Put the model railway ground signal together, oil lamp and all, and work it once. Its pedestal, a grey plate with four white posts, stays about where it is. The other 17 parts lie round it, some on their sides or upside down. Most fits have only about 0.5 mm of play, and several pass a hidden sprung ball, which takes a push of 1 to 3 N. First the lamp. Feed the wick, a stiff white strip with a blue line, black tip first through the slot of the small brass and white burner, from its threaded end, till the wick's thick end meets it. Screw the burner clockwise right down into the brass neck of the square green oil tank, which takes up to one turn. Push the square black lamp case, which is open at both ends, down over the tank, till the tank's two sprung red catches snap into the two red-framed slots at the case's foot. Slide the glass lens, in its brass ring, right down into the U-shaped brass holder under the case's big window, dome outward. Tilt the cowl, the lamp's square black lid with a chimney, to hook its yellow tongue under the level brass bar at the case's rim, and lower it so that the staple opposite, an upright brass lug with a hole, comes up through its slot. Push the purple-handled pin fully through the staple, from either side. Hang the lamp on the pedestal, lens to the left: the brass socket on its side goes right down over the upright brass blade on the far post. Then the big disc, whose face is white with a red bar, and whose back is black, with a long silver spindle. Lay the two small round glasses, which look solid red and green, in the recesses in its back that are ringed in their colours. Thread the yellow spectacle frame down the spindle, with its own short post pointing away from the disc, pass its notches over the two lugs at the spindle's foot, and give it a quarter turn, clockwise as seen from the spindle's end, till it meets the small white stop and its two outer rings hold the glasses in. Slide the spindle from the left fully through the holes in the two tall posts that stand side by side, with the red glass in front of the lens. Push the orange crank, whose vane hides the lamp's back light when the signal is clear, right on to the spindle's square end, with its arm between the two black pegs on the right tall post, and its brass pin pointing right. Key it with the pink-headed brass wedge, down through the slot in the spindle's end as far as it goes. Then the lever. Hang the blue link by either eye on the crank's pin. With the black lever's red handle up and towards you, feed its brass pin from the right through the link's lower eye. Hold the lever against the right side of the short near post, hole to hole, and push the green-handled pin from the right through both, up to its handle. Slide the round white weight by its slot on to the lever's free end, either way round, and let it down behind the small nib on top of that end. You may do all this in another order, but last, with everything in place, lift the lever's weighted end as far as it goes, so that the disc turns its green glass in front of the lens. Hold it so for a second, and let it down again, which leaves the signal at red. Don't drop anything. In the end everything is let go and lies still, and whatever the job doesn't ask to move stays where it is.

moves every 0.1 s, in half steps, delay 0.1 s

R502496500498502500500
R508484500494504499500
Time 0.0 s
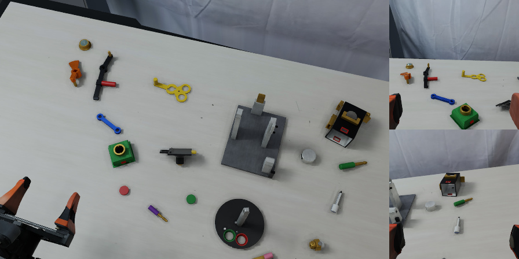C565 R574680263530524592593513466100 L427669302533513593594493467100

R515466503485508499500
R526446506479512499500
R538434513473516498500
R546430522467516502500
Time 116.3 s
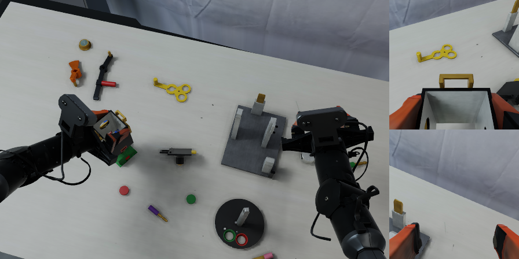C565 R565673339509543590597478501069 L455684346562553558570497428058

R494534501488508526500
R496528501490506519500
R496528499492506516500
R496528499490506517500
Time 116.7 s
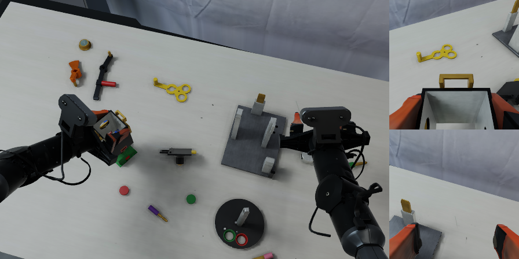C565 R564676339507548588599489497069 L455684346562553558570497428058

R494530499489508521500
R494530501489508521500
R496524501491504514500
R500518500494502508500
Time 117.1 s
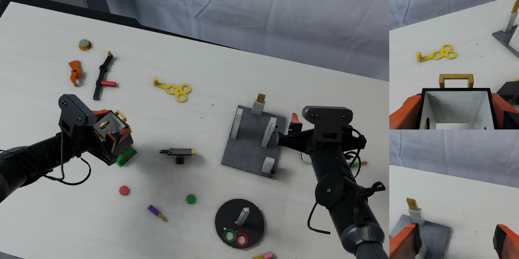C565 R562678338505552585600501493069 L455684346562553558570497428058

R502516500
R502514501
R502514501
R502514501
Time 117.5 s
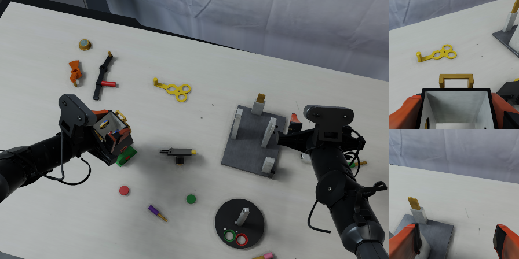C565 R562678339505552585600502493069 L455684346562553558570497428058

R502512500
R500508500
hold
hold
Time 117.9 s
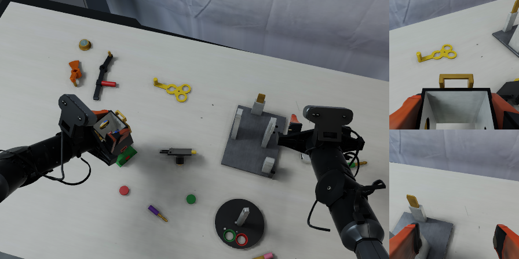C565 R562680339505553584600502493069 L455684346562553558570497428058

R494510499497506513500
R487518499492510527500
R481524498487514538500
R477524497484516545500
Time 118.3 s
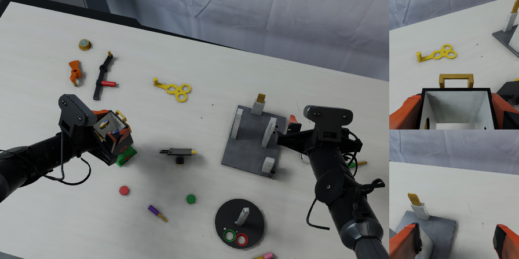C565 R560683338501558582598515488069 L455684346562553558570497428058

R474524496484518545500
R474522496484518545500
R472522494484516543500
R468520495484514543500
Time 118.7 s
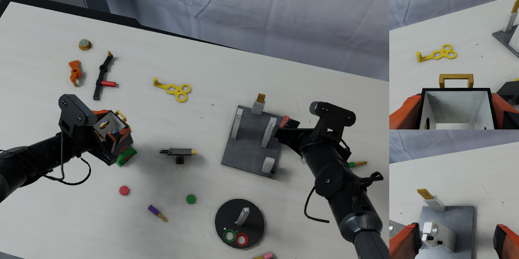C565 R556686337495564577591534478069 L455684346562553558570497428058

R466518496484516545500
R466516496482518545500
R466512494482518545500
R464512494482518545500
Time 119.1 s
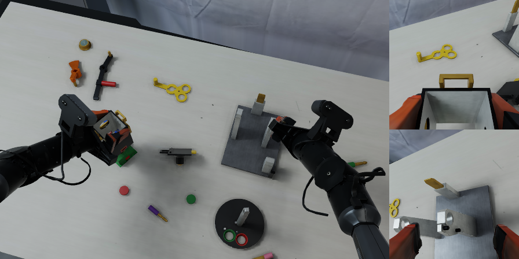C565 R550688337486569571578551465069 L455684346562553558570497428058

R461510493482516544500
R461508493480516544500
R459504493480516544500
R459502493480516546500
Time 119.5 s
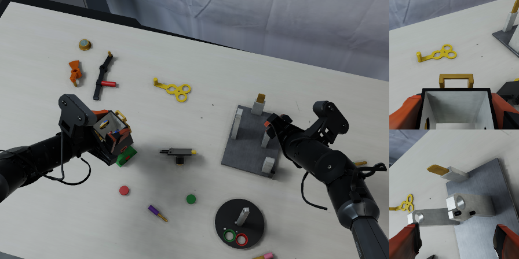C565 R543689335475572564559564451069 L455684346562553558570497428058

R457500494480516546500
R457500494480516544500
R455496494478516544500
R455494494478516544500
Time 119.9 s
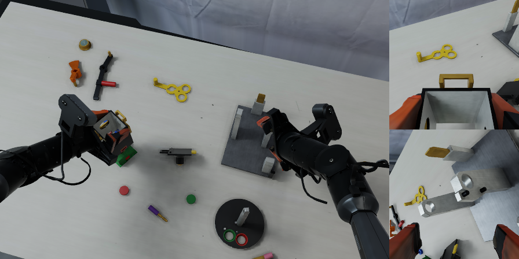C565 R536689335464572559538569438069 L455684346562553558570497428058

R453490493476514545500
R453488493476514545500
R453486491476512545500
R453484491476512545500
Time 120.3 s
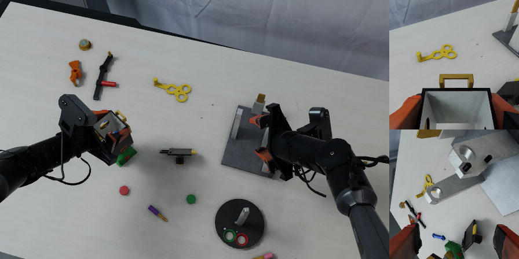C565 R530687334452570553517566427069 L455684346562553558570497428058

R453480491475512543500
R455478492473512543500
R455474492473510543500
R453474491474510545500
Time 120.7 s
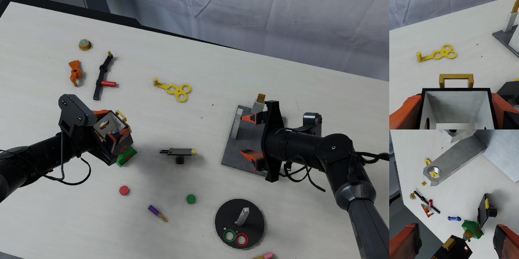C565 R523683333441565547497557418069 L455684346562553558570497428058

R454470490474508545500
R454468490472508544500
R456464490472506544500
R456460490470506544500
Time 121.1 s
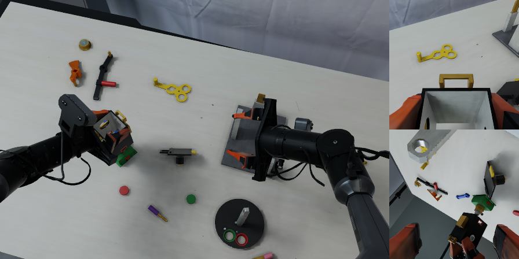C565 R517678332429557541482541411069 L455684346562553558570497428058

R469470491479504532500
R482480494488502519500
R491490498496500509500
R494492499
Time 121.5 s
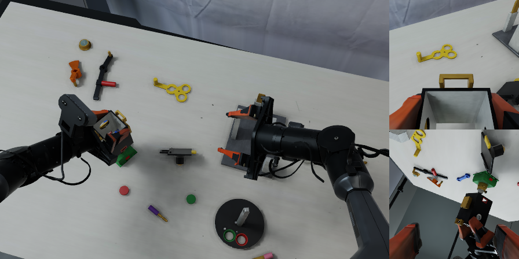C565 R515676332425554538477534409069 L455684346562553558570497428058

R494492499
R494492499
R496494499
R498496499
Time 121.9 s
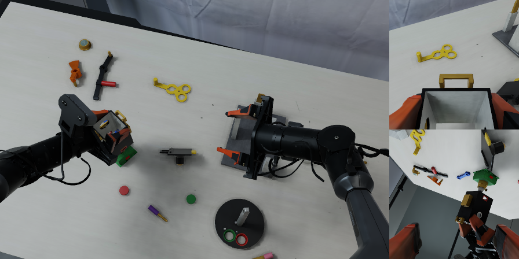C565 R514675332424552538477533408069 L455684346562553558570497428058

hold
hold
hold
L502516500
L502528501501500498490
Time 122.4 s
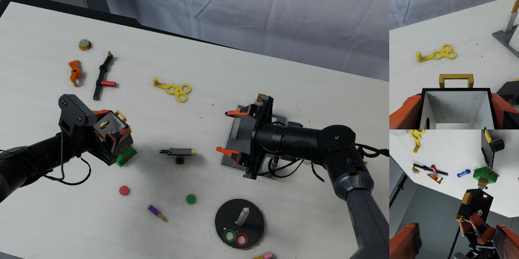C565 R514675332424552538477533408069 L455686346561553558570497429058

L502526501
L504520501
L506514501503500497490
L506512499
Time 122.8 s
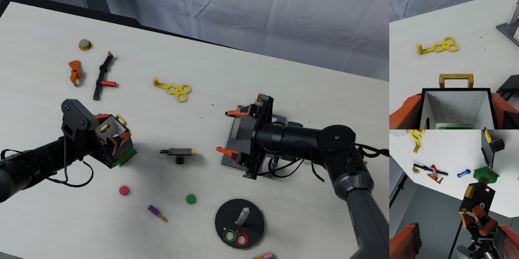C565 R514675332424552538477533408069 L454691347560554559571498430058

L506512499
L506506499
L508502500503502495490
L510502498503502495490
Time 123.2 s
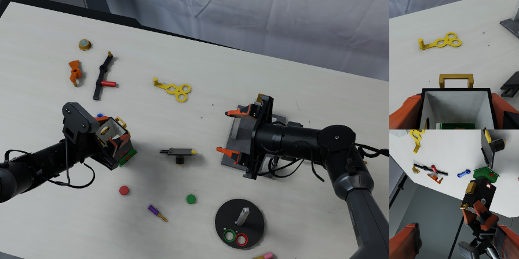C565 R514675332424552538477533408069 L454693347560554559572498430058

L510502498503504495490
L510504498503504495490
L512500497503504495490
L510496498
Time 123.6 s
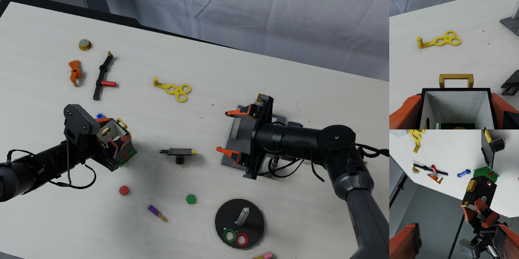C565 R514675332424552538477533408069 L454695347560554559571498430058

L510494498
L510492498
L510492498
L510492498
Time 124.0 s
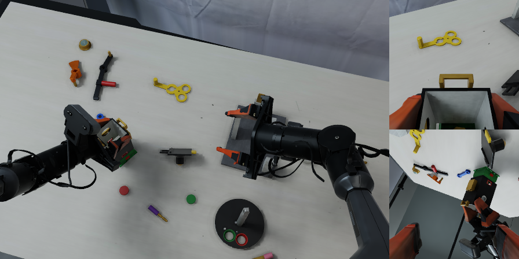C565 R514675332424552538477533408069 L454694347560553559571498430058

L508494498
L505496497
L502498500
hold
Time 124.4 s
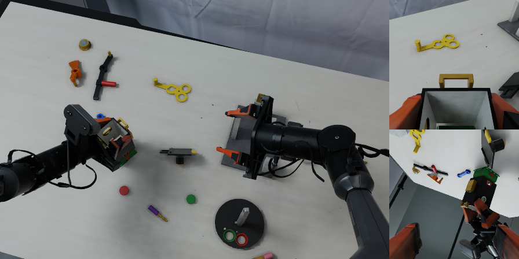C565 R514675332424552538477533408069 L455694346561552559571497429058

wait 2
L500506500
L502512500
L502514500502500501490
L500516498501500504490
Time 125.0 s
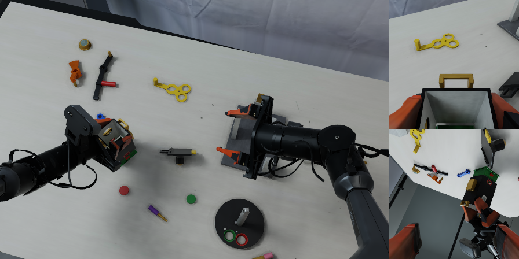C565 R514675332424552538477533408069 L455696347561552560571497430058

L499516496
L499514496
L497516497497500503490
L495518497
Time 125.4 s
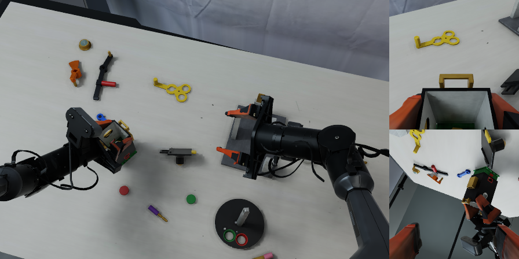C565 R514675332424552538477533408069 L455697346561552560571498429058

L495522495495500505490
L495524495495500505490
L494528493493498506490
L492532492493498506490
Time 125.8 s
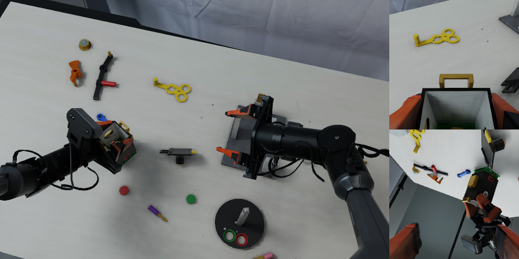C565 R514675332424552538477533408069 L455698346561552559571498429058

L492534492494498508490
L494536491494500508490
L491538490492500508490
L488542486490500509490
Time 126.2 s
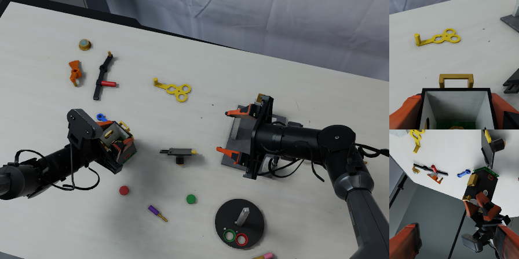C565 R514675332424552538477533408069 L455700347561552560571498430058

L486542485488498511490
L486540485488498511490
L486546483486498512490
L481550482484498512490
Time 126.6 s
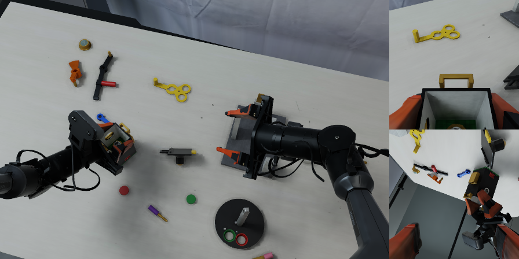C565 R514675332424552538477533408069 L455700346561553559571498429058

L481554480483496514490
L481556480483496514490
L478560477481498515490
L475566475480498517490
L474570471478496520490
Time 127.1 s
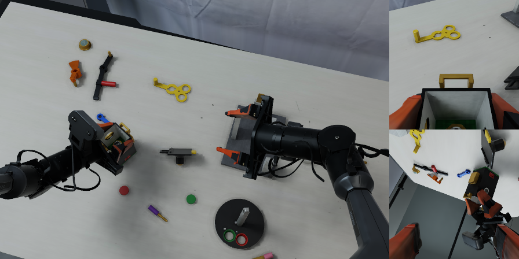C565 R514675332424552538477532408069 L455700346560553560571498430058

L474574469476498520490
L472578468474496521490
L469582466473496523490
L469582466473496523490
L467580467475496523490
L467580467475496523490
L469580466475496523490
L469580466475496523490
L469582466473496523490
L469580466473496523490
L467580467473496523490
L467582467473496523490
R516500506503502497500 L478554477481498517490
R532500513507502494500 L486524485490498511490
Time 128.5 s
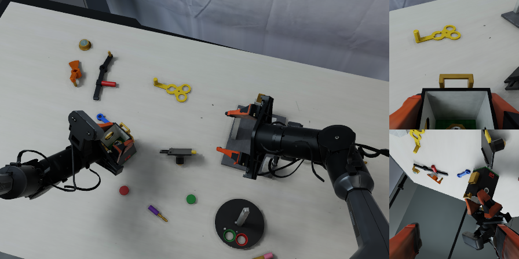C565 R515675332424552539476533409069 L455700346560552560571498430058

R544500518510504489500 L495502495495498505490
R539500515508502490500 L497496497497498503490
R552498520511504487500 L495492497
R568496527515504484500 L497484497499500504490
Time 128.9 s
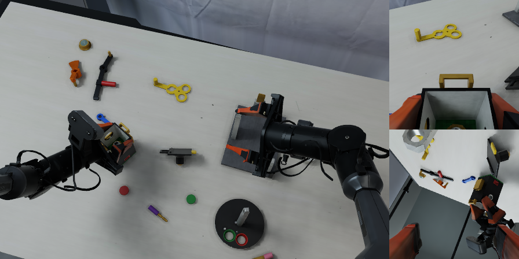C565 R523675334427554543475537411069 L454700346559554560572497431058

R579496530516506480500 L500478498
R585496529515506478500 L502472500
R589500526515506478500 L503464503
R589500526515506478500 L505460505506502499490
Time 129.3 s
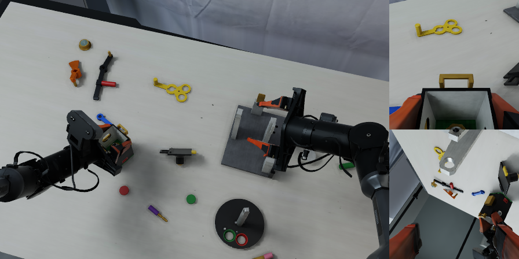C565 R534674338433556549476545414069 L453700345558557559573497431058

R590502523515506478500 L506456509508504498490
R592502521513506476500 L507452511508504500490
R589502520513506476500 L505454511506502501490
R591500517511508477500 L504450516509502502490
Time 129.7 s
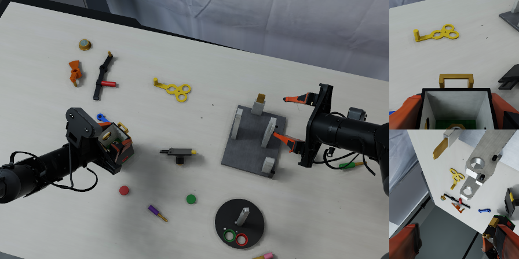C565 R550674340442559555478554419069 L454695345559556558572496430058

R592500515511508477500 L503446520509502504490
R592500515510508475500 L503444522510502506490
R595500510510508475500 L501438529512500507490
R596500507510508475500 L500436533514498509490
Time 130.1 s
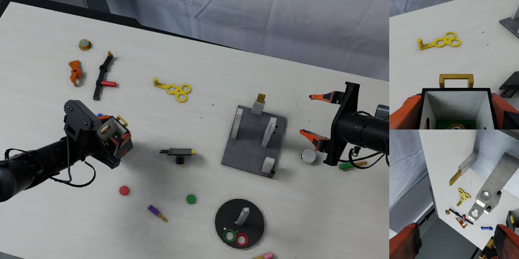C565 R564674341450562560481560422069 L455689348558556559571500430058

R596500506510508475500 L496436536515498511490
R567500506507506480500 L495424547520496514490
R537500508505502486500 L493414555524494515490
R516502508502500491500 L493424547522492513490
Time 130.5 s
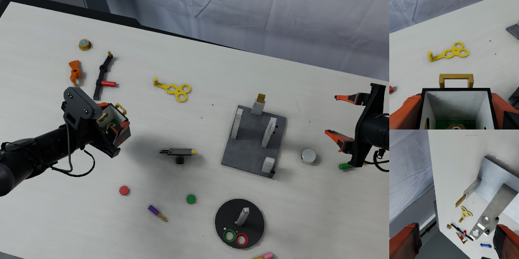C565 R573674341456564563484564424069 L455681354554555563572509431058

R511500510502500493500 L493418549524490513490
R510502508 L492412551526490514490
R508502508 L489400558529488516490
R508502506 L489412546526490512490
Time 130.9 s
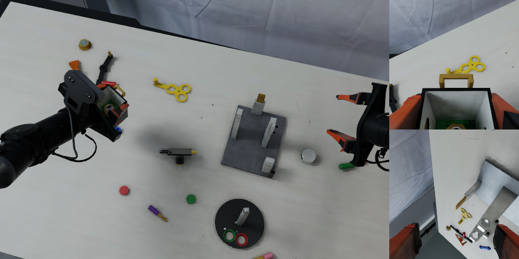C565 R573674341457564563485564425069 L455673360549553569573519434058

R505500505 L488408544525488510490
R503500503 L489402546528488512490
L488392552531486511490
L488404542527486510490
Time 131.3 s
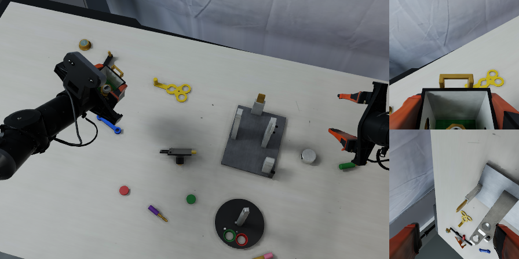C565 R574674342458565564486565425069 L455661367544547577574530440058

L485402541527486510490
L483396541529484509490
L482384544531482511490
L483404533527484510490
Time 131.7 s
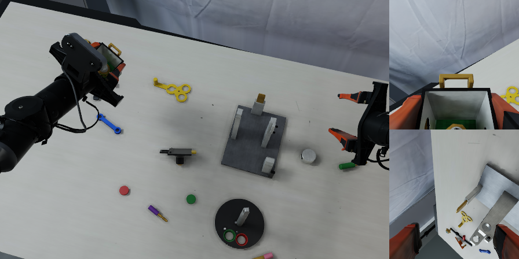C565 R574674342458565564486565425069 L455650372538540583575539447058

L482404529527484508490
L482398529528482506490
L483382533530480505490
L481400525526482504490
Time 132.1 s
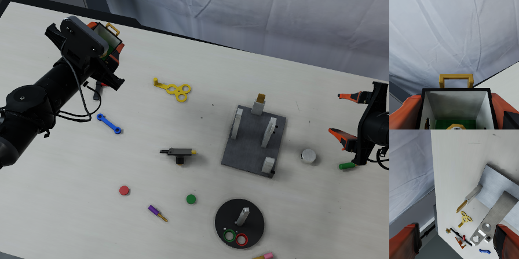C565 R574674342458565564486565425069 L456640375535533588577544453058

L480398521525482502490
L482392521527482502490
L484384520529480499490
L483396514527482500490
